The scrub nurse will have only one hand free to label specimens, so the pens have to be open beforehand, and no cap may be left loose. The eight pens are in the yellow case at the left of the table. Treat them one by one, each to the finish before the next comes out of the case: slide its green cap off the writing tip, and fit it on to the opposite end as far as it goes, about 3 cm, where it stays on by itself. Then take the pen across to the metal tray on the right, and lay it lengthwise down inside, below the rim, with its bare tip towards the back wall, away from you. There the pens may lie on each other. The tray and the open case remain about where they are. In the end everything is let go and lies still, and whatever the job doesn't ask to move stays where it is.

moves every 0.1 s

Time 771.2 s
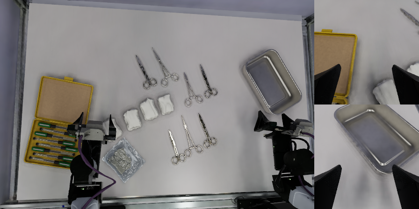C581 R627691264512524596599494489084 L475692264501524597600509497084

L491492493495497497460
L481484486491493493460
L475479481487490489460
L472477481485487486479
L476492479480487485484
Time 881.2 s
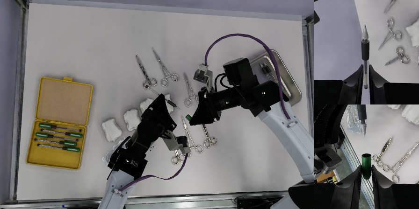C581 R548677254423559478545576547014 L530680275563539567478592467007

R499502500 L500501500456475458493
L501498501450470451493
L500498501446468448493
L500502497444467446493
R500498499 L501505495442467446493
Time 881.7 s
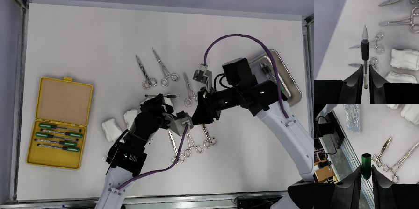C581 R548678254423560477546576546014 L530679277560538570540561432007

R500498499 L502506495441468445493
L503505495441468445493
L503503496441468445493
L505501495442468445493
L506499496443468444493
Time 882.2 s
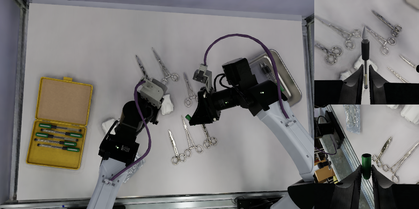C581 R548678254423560477546576546014 L529681276557544569582469452007

L505497497443468444493
L505495498444467444493
L504494499445467444493
L504496498445467444493
L505499498461473460493
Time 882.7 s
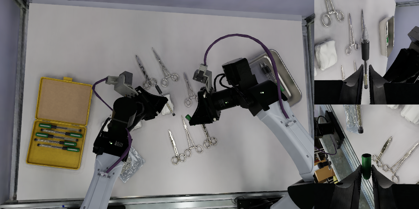C581 R548678254423560477545576546014 L530680276558548566548414520007

L506499500478479477493
L506497502492486490493
L507496503500489498493
L507496502504490503493
L504495503505491504493
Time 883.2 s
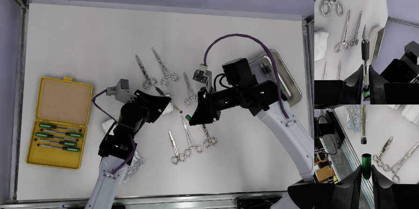C581 R548678254423559477545577546014 L533681276553549569532413537007

L500494502504493503493
L497493503503495502493
L495492502503497501493
L497492500503499501493
L499492499
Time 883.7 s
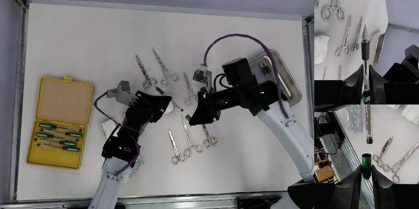C581 R548678254423559477545577546014 L533681277548549573533413537007

L499493499
L500496498
L500501498
L500503498
L500503499
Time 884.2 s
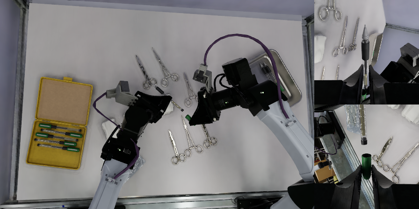C581 R548678254423559477545577546014 L532679277548548574532412536007

hold
hold
hold
L502502498
L504504494500502500493
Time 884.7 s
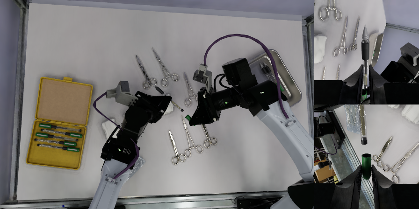C581 R548678254423559477545577546014 L532679277548548574533412535007

L504505493
L503504494
L502500498
L502497500
L501497501
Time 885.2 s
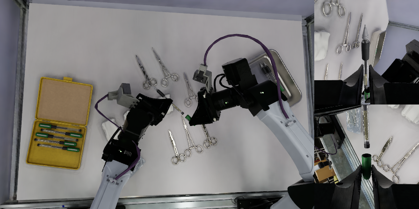C581 R548678254423559477545577546014 L533681275548549573534413536007

L501497501
L500498501
L500498501
hold
hold
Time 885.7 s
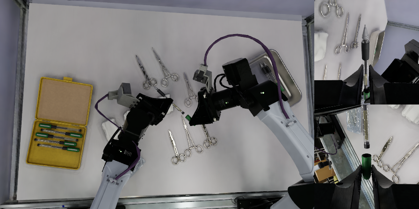C581 R548678254423559477545577546014 L533680275549548573533412535007

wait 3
L506500496499502500493
L512499492499504500493
L516500489499505500493
L517500488499505500493
R498499503501500501490 L519500483498506499493
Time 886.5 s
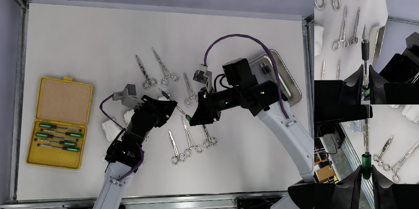C581 R548678254423559477545577545014 L537680273551548571535412533007

R496498506503500502490 L522500478496506497493
R494497510505500504490 L527500469495509496493
R491496513507500505490 L530500464493510495493
R491497514507500505490 L525501469494509495493
R491497516509500506490 L523501471494510496493
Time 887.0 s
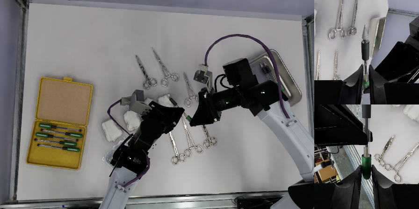C581 R549677253422558476545578543014 L543680268555547569534412533007

R490497519510500506490 L525501469494513496493
R489496520511500507490 L529500465493515496493
R488495521511500507490 L529499465493516495493
R487495522512500508490 L531499462493517495493
R487494523513500508490 L533499459493519495493
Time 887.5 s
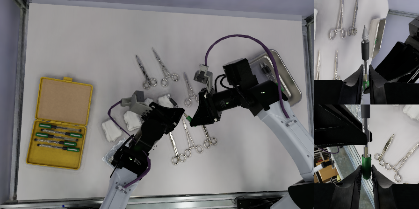C581 R549678253422558476546578543014 L543680267554547570534412533007

R486494524513500509490 L534499457492520494493
R485493525514499509490 L535498455492521494493
R484492526514499510490 L537498453492522494493
R484492527515499510490 L539497451491523493493
R483492527515499510490 L539497450491524493493
R483492528516499510490 L538497450491524493493
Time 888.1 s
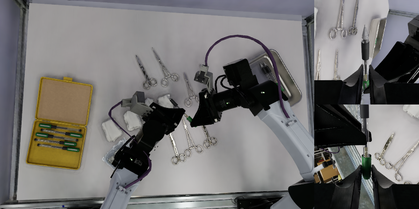C581 R549678253423559476546578542014 L544680267554548570535412534007

R483492528516499510490 L538497451492524493493
R483492528516499510490 L538497451492523493493
R483492528516499510490 L538497451492523493493
R483492528516499510490 L538497451492523494493
R482492528516499511490 L538497451492524493493
R482492529516499511490 L538497452492524493493
R482492529516499511490 L538497452492524493493
R485494524514499508490 L528498463493517495493
R489495519512499506490 L518499475495511496493
R490496517511499505490 L514499479495509496493
R493497512509499503490 L505500490496503498493
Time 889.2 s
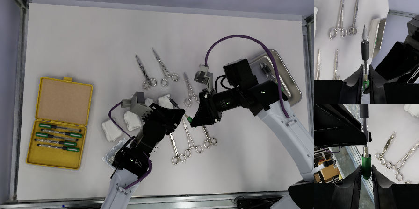C581 R549678252423558475546579541014 L543680267553548570534412533007

R496500508506499500490 L496501502498497499493
R498500506506499499490 L493501506498495500493
R498500506506499500490 L494501505498496500519
R498500506506499500490 L495501504498496499519
R498500506506499500490 L496501503498497499517
R498501506505499499490 L497501503498497499500
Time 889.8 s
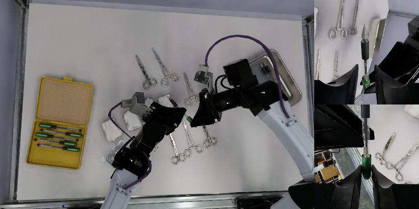C581 R549678253422558475546579542014 L543680267553548570534412534024

R498501506505499499490 L497501503498497499500
R498501505505499499490 L497501502498497499500
R498501505505499499490 L497501502
R509500509504500499490 L486497493
R521499512503501498490 L475493483498499501500
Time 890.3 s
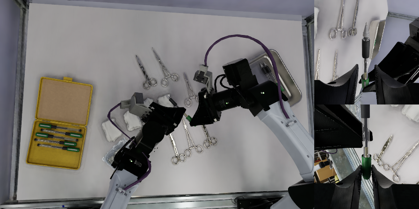C581 R549678254423559477545577546014 L542680266552548571533412535024

R533499515502502497490 L465489475
R530501511500502497490 L474491481
R535504509499504495490 L473498481496502506500
R535507506499504492490 L470509480492503511500
R539507507499505491490 L460514477489503515500
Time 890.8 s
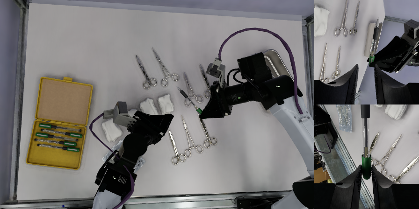C581 R558678259424563483549572549014 L529673261548548573532413537024

R531504504499504492490 L468512479491503513500
R534502506500505492490 L468514479489504513500
R536500506501505491490 L467517479487505514500
R540499507503506490490 L459515480486504514500
R534498505502505492490 L470506484491504511500
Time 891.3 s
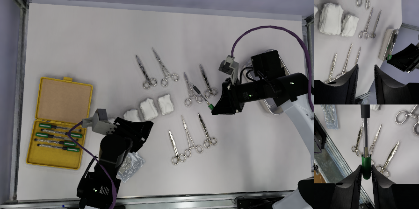C581 R568679263429569489556566549014 L516676256539561569540422547024

R535499506502505492490 L471501484491505510500
R536501504501505491490 L469503483489505510500
R540503505501505490490 L460504484487503511500
R534502504500505492490 L470503486490503509500
R535501504502505491490 L472504483488504509500
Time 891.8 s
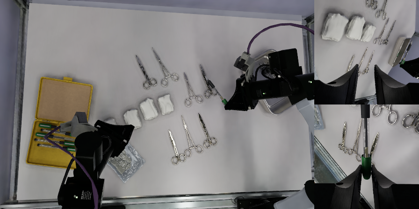C581 R580679268435576498565557550014 L500677252529573562547432557024

R536500504503505491490 L469505483487503508500
R540500505504505490490 L459503485485501509500
R534501503502505492490 L470503488488501507500
R536504503502505491490 L472508485485502507500
R537507503502505490490 L470510483484501506500
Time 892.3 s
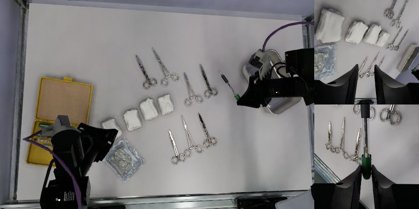C581 R590678271442581507572546551014 L487678248520582554549444567024

R541508503502505489490 L462509485483498507500
R547507504503505488490 L456509486483496507500
R550508505504505488490 L457510485482496508500
R547509505504505488490 L459511484482495507500
R547510505504504488490 L458512484482494507500
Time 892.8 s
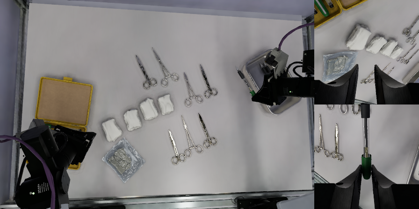C581 R605679275453587517580533551014 L470680245508591541544459580024

R547510506505504487490 L458513484483493507500
R545510506505503488490 L459513485484493506500
R546511507505503488490 L459515486484492506500
R547511508505503488490 L458516486484491506500
R546511508505503488490 L459517487485491506500
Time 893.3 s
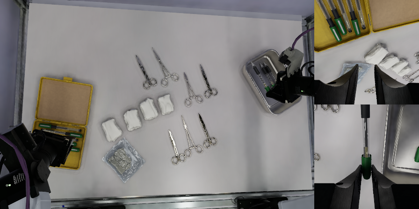C581 R619681279465590526584518551014 L454686241496596527533475591024

R546514507505503488490 L460521487486491507500
R545515506505502488490 L461524488487490507500
R543515506505502488490 L463526490488491507500
R534512505504502491490 L471521493490493505500
R529513504503501493490 L479523494492495504500
